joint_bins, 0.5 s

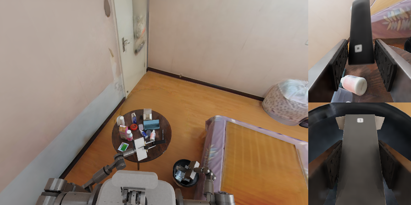R joints 110 -74 -81 -46 48 64 -95, 455 -379 299, 29 44 -85, 88 -48 5, 37. L joints -95 -93 145 -109 -4 39 45, 504 -57 712, 53 -81 -25, -71 -26 -66, 31. Camera -114 -56 1858, 69 1 -72, 5 -100 3

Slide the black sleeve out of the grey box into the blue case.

129 128 128 129 128 129 129 138 128 128 128 128 128 128 128 68
